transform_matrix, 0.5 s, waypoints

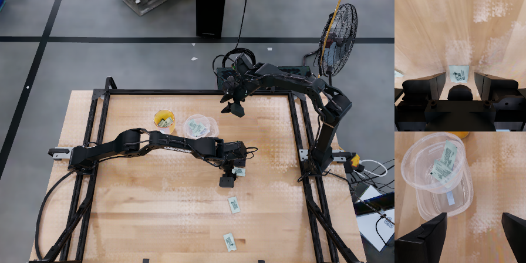R 231 -98 125, -14 61 -78, 99 2 -16, 49. L -7 -151 13, -7 -52 -85, 99 -14 0, 49. Camera -307 6 1039, 42 0 -91, 1 -100 0
right matrix: 0.077 0.987 -0.138 0.231 0.793 0.023 0.609 -0.098 0.605 -0.156 -0.781 0.125; gripper: 0.049
left matrix: 0.118 0.990 -0.071 -0.007 0.842 -0.138 -0.521 -0.151 -0.526 0.001 -0.851 0.013; gripper: 0.049

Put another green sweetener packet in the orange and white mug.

right matrix: 0.082 0.986 -0.143 0.231 0.791 0.023 0.611 -0.098 0.606 -0.163 -0.778 0.126; gripper: 0.050
left matrix: 0.122 0.990 -0.072 -0.007 0.843 -0.142 -0.518 -0.152 -0.523 0.002 -0.852 0.012; gripper: 0.050
